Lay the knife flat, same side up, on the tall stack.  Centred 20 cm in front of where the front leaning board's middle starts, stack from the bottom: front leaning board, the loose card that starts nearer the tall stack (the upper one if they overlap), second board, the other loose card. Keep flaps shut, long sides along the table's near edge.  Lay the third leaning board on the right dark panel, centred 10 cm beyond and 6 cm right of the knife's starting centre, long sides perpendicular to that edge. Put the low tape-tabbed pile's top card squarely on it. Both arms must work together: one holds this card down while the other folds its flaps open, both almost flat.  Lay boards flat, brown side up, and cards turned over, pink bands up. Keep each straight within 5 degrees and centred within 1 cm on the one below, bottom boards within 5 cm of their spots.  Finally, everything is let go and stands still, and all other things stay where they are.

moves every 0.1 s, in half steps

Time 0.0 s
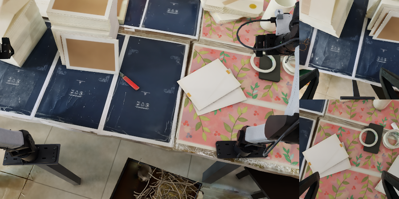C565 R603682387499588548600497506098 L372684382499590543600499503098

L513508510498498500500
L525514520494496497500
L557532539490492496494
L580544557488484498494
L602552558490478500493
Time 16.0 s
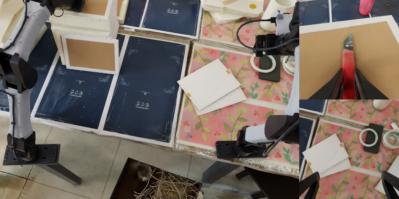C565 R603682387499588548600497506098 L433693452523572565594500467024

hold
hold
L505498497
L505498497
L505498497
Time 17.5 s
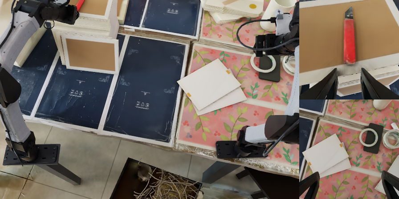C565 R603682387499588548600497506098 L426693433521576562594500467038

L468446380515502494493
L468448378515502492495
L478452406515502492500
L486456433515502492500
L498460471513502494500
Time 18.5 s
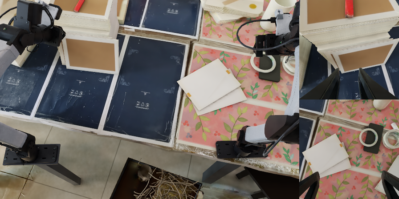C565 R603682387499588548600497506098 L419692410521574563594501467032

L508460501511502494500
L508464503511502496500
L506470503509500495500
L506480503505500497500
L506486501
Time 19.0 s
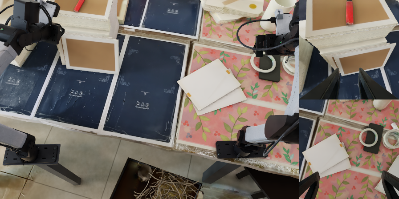C565 R603682387499588548600497506098 L419687411523571567595500468032

L504492501
hold
L502506498
L502506498
L502506498
L500506498
L500504500
L500504500
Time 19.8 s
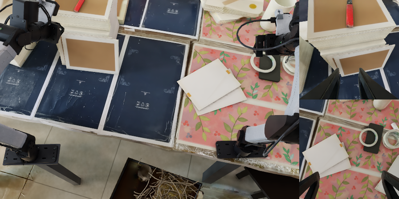C565 R603682387499588548600497506098 L419686411523570567595500468032

hold
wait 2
R493504517502498502500 L495520503498502500500
R485506532505494505500 L491536505498504500500
R461518571510486512493 L479582503494510497500
R439530596511480518493 L464626498488514496500
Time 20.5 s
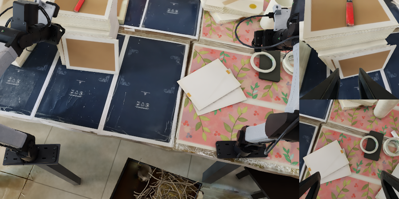C565 R601682395496584554599498510094 L417692413526570567594497467032

R416546609510476524490 L454650481487518494500
R403552606508474528493 L459654467489522490500
R390552596507470531490 L462648448492524487500
R381554591507470531493 L465642436494526485500
R372556579507468533490 L475632427496526485500
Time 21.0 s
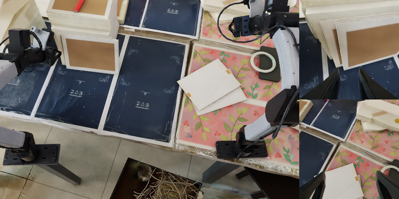C565 R582690420473574562595509530078 L406723407536570561591488460032

R366560568503466533493 L483622425498524486500
R360564553501466533490 L496598447500520488500
R356566544501464533493 L505578470500518490500
R350570527499462532490 L512566500499514494500
R350572517497460532493 L514574512492508497500
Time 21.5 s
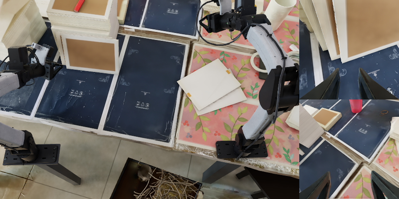C565 R554700434446560559582520554063 L405737404546566559586483452032

R346574499495460532490 L514572516492504499500
R346574486495458530492 L513566520492504501500
R349576469493456529489 L512550516
R353578457491456529493 L512532516
R360582440490454527490 L508512513
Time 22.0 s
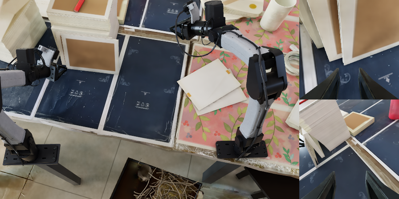C565 R523711434422544544559529576046 L406747408547568556585480452032

R363582428488454524493 L505506509
R370582411488452524490 L503506505
R377582402488452522492 L504508503
R391582392487452520490 L504508503
R404580388485454518493 L504506503
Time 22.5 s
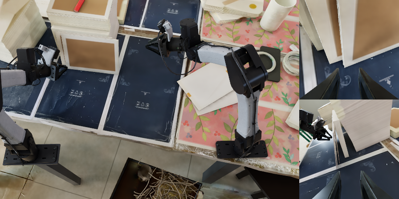C565 R497724419406528518528534590031 L406748408548568556585481451032

R432566402486462512494 L502506500
R453554422485470508500
R477534452487482504500
R490524472490490500500
R497520481492494499500
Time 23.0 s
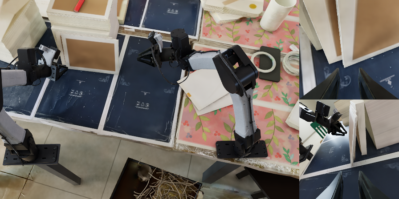C565 R489730409403524504513538592027 L407748408547568556585481451032

R498518484492494499500
R498520484492496499500
R498520486492496499500
R498518488494496499500
R497512491
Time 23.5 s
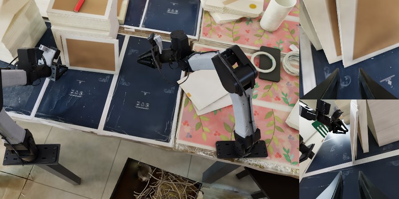C565 R489732407403524502512540591027 L407748408547568556585481451032

R499504494
hold
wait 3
L502502502
L502502502
L503504507
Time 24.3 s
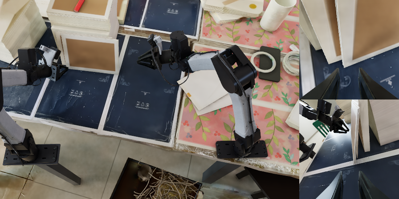C565 R489732407403524501511541591027 L407749408547568556585481451032

L504502511
L506502515
L505504517
L503504517
L504504515
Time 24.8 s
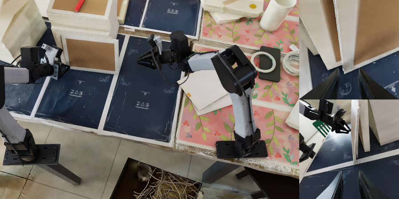C565 R489732407403524501511541591027 L408750411547568556585481451032

L502502510
L503500509
L499500506
L499500504
hold
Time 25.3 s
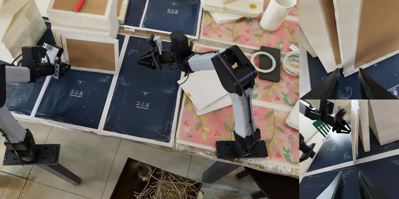C565 R489732407403524501511541591027 L409750412547568556585481451032

hold
L502498502
L506498501500502502500
L514500498
L521500495500506502500
L524502491500508500500
L526502492500508500500
